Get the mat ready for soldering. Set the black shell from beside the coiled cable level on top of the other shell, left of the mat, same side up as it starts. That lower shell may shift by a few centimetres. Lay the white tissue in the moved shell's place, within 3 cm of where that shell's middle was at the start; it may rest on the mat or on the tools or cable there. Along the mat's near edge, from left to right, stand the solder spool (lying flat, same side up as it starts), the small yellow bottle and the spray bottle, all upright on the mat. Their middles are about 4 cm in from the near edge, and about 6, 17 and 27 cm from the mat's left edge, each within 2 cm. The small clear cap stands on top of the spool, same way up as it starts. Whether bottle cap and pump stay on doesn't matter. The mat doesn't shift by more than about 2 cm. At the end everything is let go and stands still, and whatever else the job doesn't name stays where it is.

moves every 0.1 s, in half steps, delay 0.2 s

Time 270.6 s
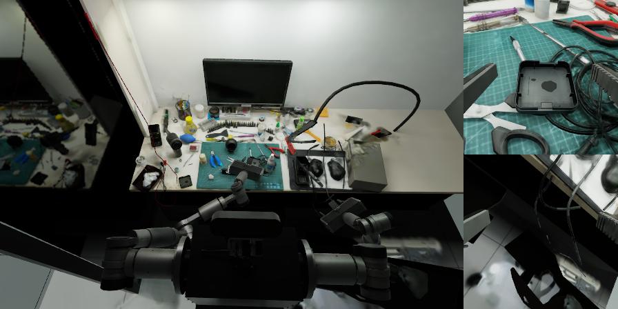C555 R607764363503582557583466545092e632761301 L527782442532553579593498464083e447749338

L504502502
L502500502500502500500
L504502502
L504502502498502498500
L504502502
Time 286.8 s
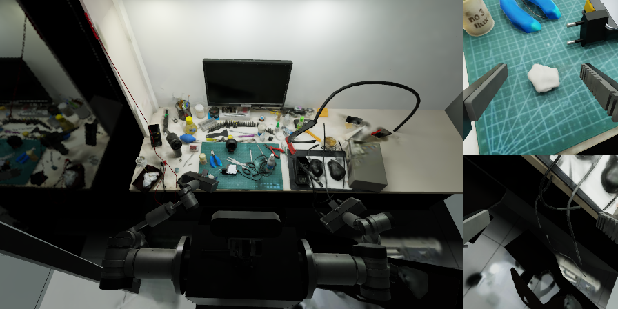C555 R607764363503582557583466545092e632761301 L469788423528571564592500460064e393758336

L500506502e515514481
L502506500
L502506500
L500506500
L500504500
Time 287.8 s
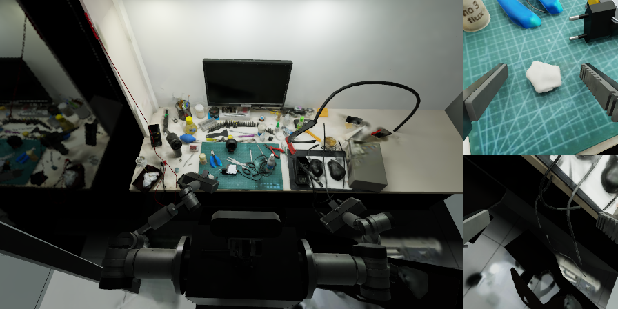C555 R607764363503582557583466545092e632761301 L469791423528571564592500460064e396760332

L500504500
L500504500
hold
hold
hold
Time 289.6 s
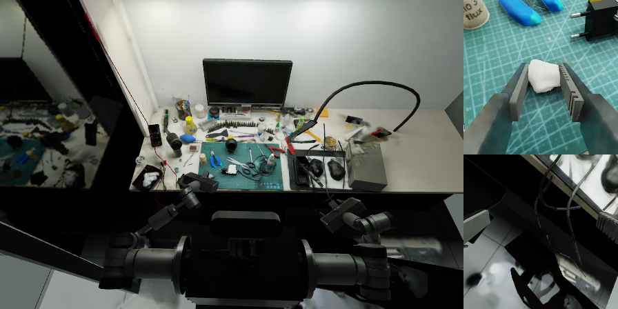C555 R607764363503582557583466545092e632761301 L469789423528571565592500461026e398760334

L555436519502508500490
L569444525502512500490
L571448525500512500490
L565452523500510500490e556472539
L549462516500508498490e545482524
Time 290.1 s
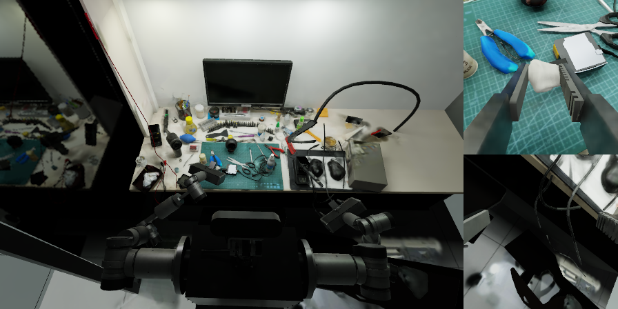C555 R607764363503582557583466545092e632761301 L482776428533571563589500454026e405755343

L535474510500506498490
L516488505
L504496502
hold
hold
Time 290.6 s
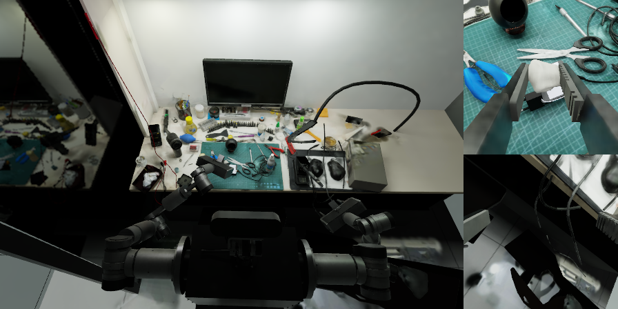C555 R607764363503582557583466545092e632761301 L491769431537570561586499449026e414750349

L506502502e504498502
L525508511500504500490e514494505
L545516520500508500490e527488511
L565522527500510500490e539482516
L578526530500512502490e547474520
L586528530500514500490e553470519
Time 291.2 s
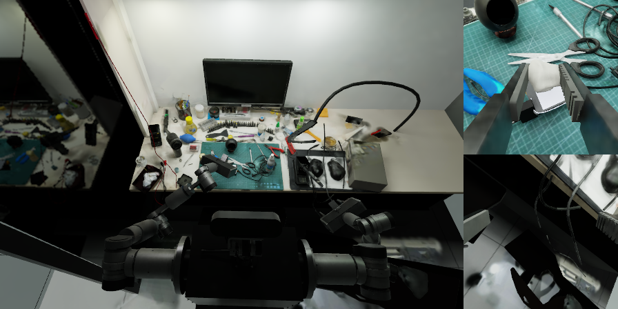C555 R607764363503582557583466545092e632761301 L498772433539571559584500446025e417749350

L587530528500514500490e555468517
L583530526500512500478e555464517
L577524520500512498478e553464515
L567522517500512500478e547466512
L555518513502508500490e540470508
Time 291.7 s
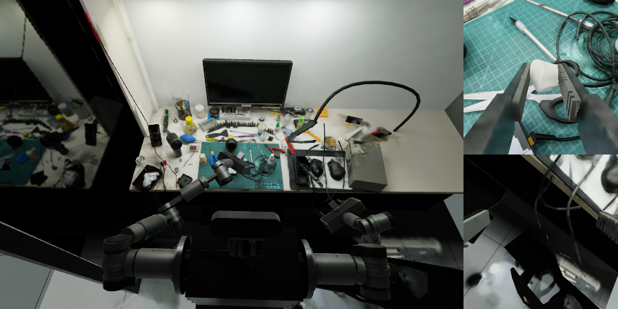C555 R607764363503582557583466545092e632761301 L519781441545572554577500436023e430741355

L538510508502506498490e528478505
L522504505e516486503
L508502502e508492502
hold
hold
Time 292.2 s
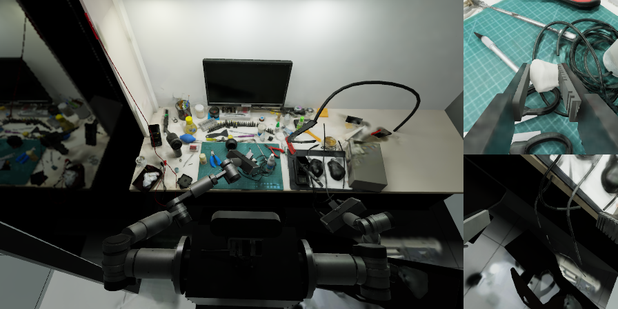C555 R607764363503582557583466545092e632761301 L529785443548571551573500431023e438735357

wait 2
L500502500
L500506500
L500508500
L500508500
L500506500
L500506500
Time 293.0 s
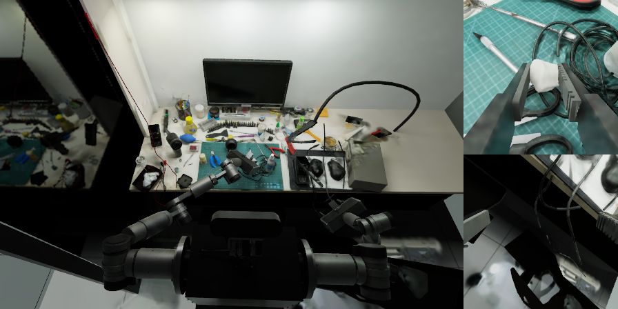C555 R607764363503582557583466545092e632761301 L530786444549571551573500431023e439735357

L500506500e510504492
Le510504492
L500504498
L500506500
L500506500
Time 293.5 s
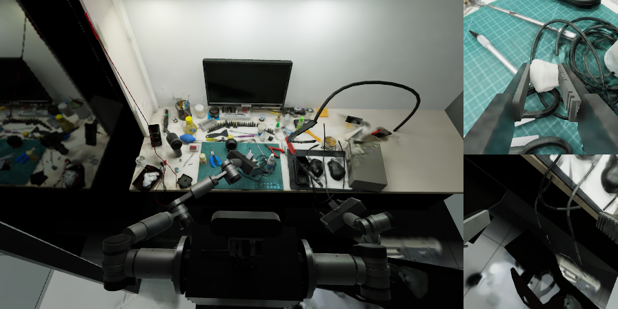C555 R607764363503582557583466545092e632761301 L530787443549570551573500431023e440736355

L500506500
L500506500
L500504500
L500504500
L500506500
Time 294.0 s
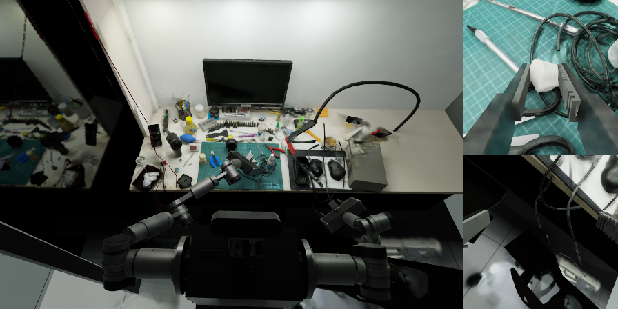C555 R607764363503582557583466545092e632761301 L530788443549571551573500431023e440736355

L500504500
hold
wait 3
L500502500500500502534
L500500500500500502534
L500498500500500500528
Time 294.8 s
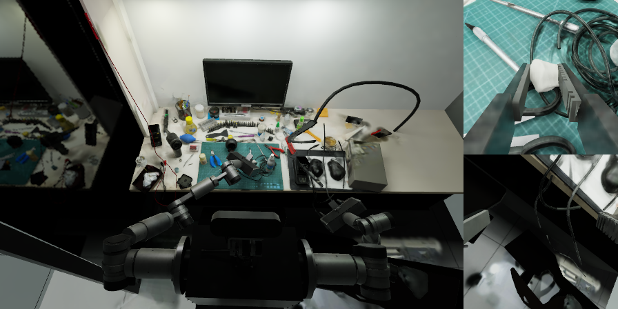C555 R607764363503582557583466545092e632761301 L530789443548571551573500431028e440736355

L500500500500500500515
hold
hold
hold
hold
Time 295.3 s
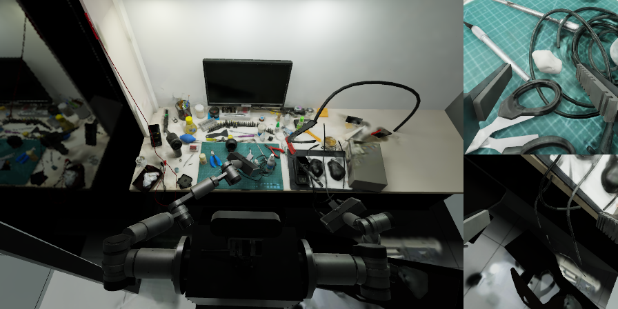C555 R607764363503582557583466545092e632761301 L530789443548571551573500431057e440736355

L498484498
L498468496
L499444486500502500500
L501426476502504500500
L508416468502508498500
L512416459502508496500
L512418459504508496500
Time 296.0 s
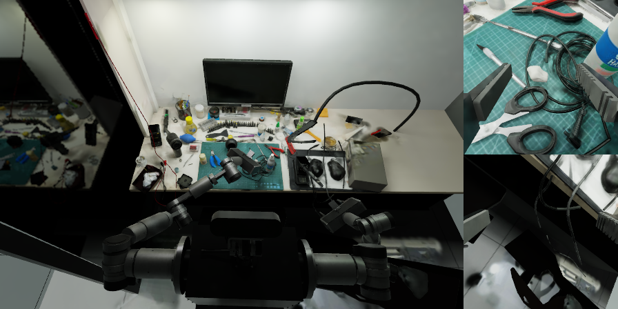C555 R607764363503582557583466545092e632761301 L531775439550570550571500429057e438736356

L512424461502508498500
L509442474502506500500
L505458482502504500500
L504480490e508502496
Le508506494
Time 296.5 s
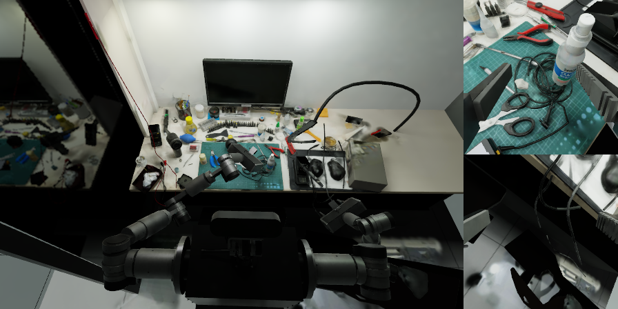C555 R607764363503582557583466545092e632761301 L533757430555568549566501425057e437734358

hold
hold
hold
L526496501502506498500e502484510
L576486504504516494500e511446529
L597476515504518492500e520414541
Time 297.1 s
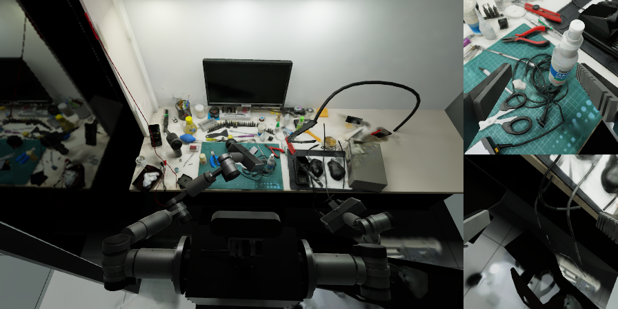C555 R607764363503582557583466545092e632761301 L534755429555568548565500424057e439733358

L569476521504510494500e518424531
L527486513e509466514
L506494504
hold
hold
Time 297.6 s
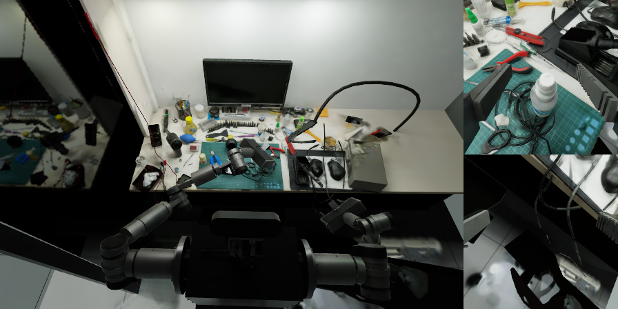C555 R607764363503582557583466545092e632761301 L549752432563564544558500418057e441720364

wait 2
L502510498
L504520498
L502520498
L502518500e519530477
L502518500e523532473
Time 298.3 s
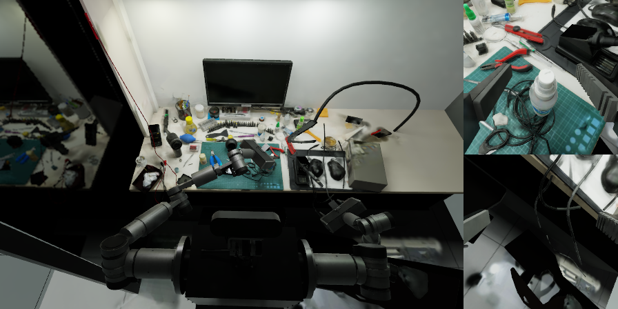C555 R607764363503582557583466545092e632761301 L550754432563564544558500418057e442721363

L504520496
L502514500
L502512500
L502512500
L502512500e509512488
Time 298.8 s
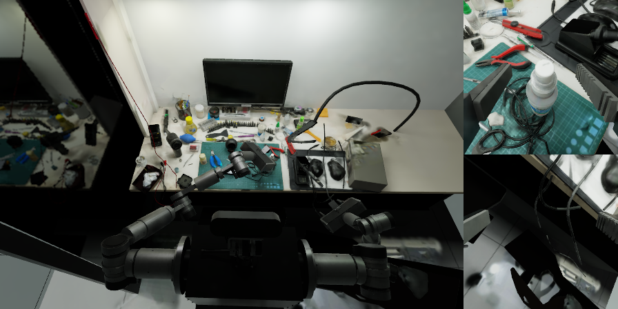C555 R607764363503582557583466545092e632761301 L550758432562565544558499419057e445726360

L500510500e511514487
L502510500
L500508500
L500506500
L500506500
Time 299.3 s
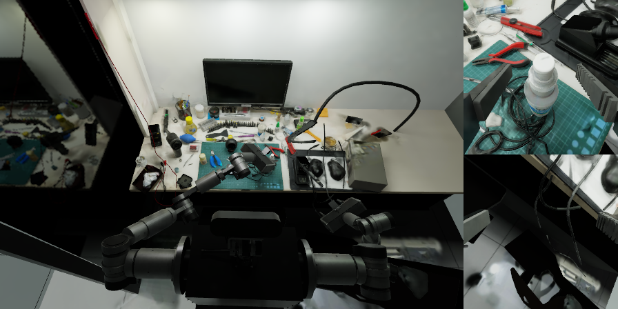C555 R607764363503582557583466545092e632761301 L551761432562565544558499419057e446728358

L502506500
L502506500
L500504502
L500504502
L500506500
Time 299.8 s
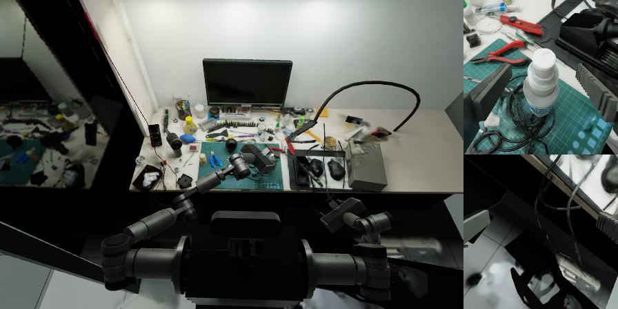C555 R607764363503582557583466545092e632761301 L551762432562565544558499419057e446728358

L500504500
L500506500
L500506500
L500506500
L500504502
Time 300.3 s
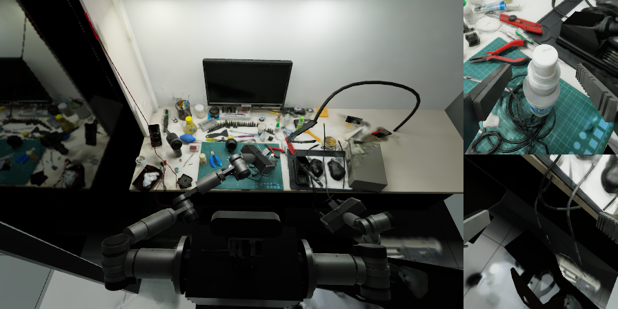C555 R607764363503582557583466545092e632761301 L551763432563564544558499419057e446728357

L502504502
L502504500
hold
hold
hold
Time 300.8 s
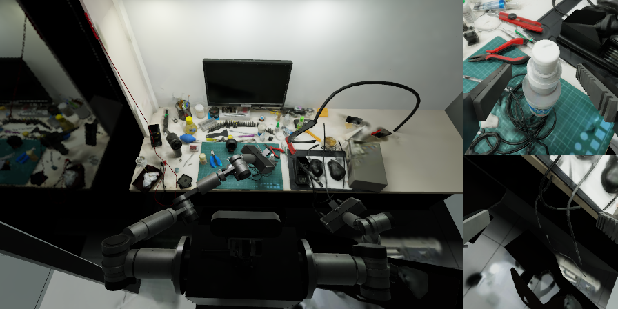C555 R607764363503582557583466545092e632761301 L551764432562565544558499419057e447728357

hold
L498494498
L496488498
L496492500
hold
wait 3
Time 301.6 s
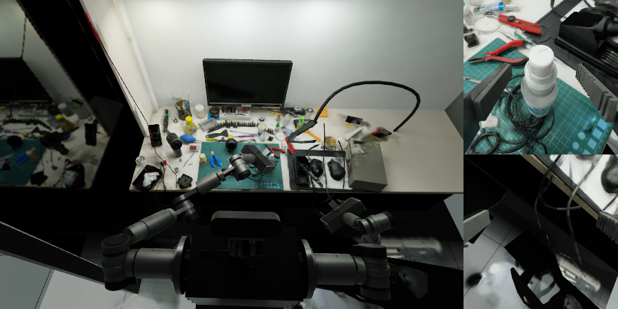C555 R607764363503582557583466545092e632761301 L551763432563564544558499418057e446728357

L500500500502500500460
L500500500502500500460
L500500500500500500460
L500502500500500500467
L500500500500500500476
L502500498500500500476
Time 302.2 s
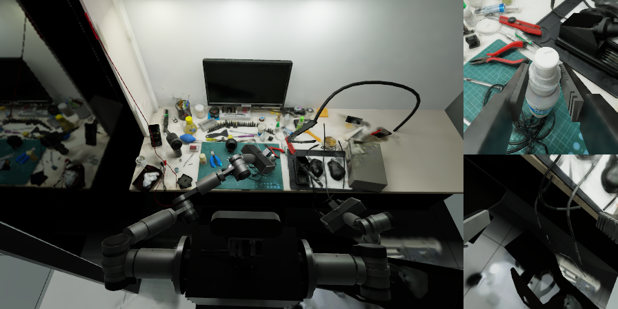C555 R607764363503582557583466545092e632761301 L551762432563564544558500418025e446728357

L500500500500500500476
L500484500
L500472500
L498448496
L494432492
L479436479
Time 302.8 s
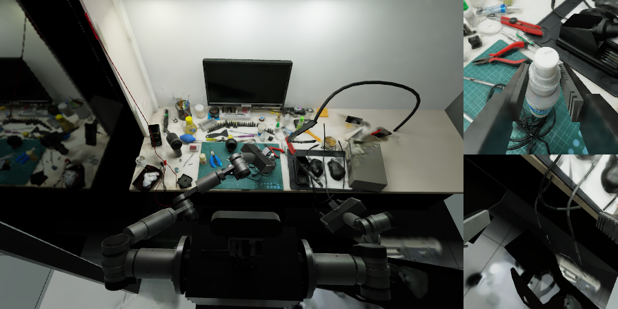C555 R607764363503582557583466545092e632761301 L551759432562565544558500418025e446728358

L466444468
L469466472
L477480479
L487492489
Le506506494
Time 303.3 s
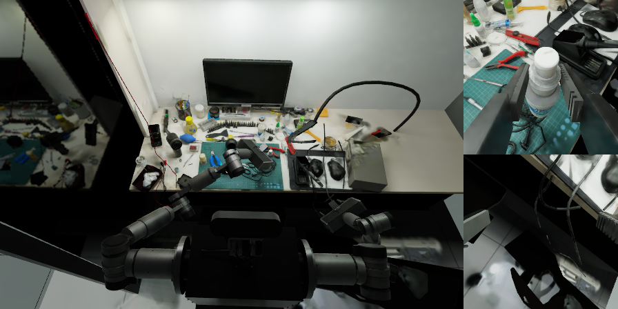C555 R607764363503582557583466545092e632761301 L545745426563564544558500418025e442727360

Le508504494
hold
hold
hold
L492510496500498502490e500512494
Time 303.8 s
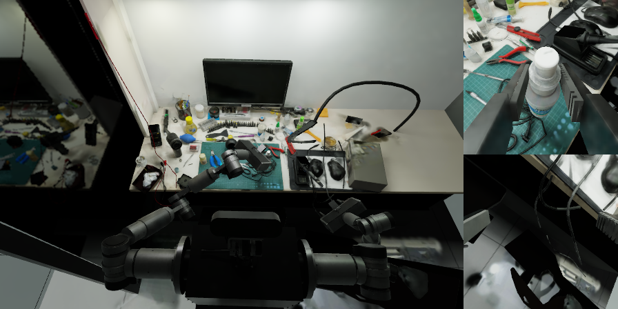C555 R607764363503582557583466545092e632761301 L544745425562565544558500419025e442730359

L467532484500492504490e493544474
L437554471498482504490e486580451
L414564460496474502490e483596431
L396564457494468500490e480598417
L400552461494468498490e482578423
L431534473496478498490e487548447
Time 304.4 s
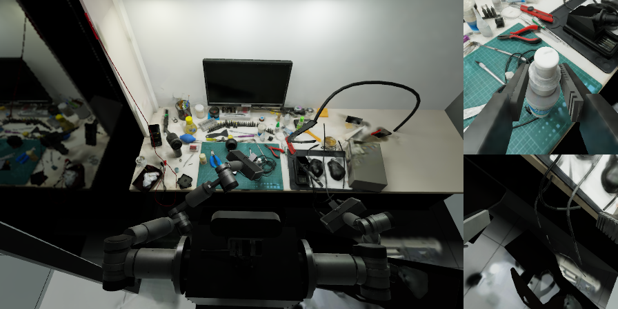C555 R607764363503582557583466545092e632761301 L530754418554566552569500428025e440743349

L473516489498492500490e497518478
L494506498
hold
hold
hold
